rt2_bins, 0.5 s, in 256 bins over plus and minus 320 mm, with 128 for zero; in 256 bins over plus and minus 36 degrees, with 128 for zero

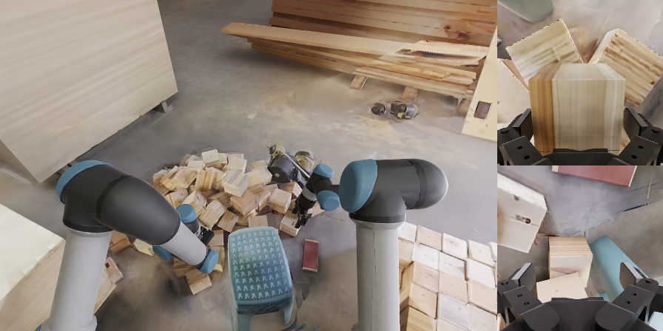R 580 -183 205, -17 33 -93, -98 6 20, 85. L 476 266 161, 0 1 -100, -84 55 0, 85. Camera -71 42 1226, 71 -2 -71, -5 -100 -2

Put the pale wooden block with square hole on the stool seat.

0 128 128 128 128 128 128 0 128 128 125 128 128 128 12
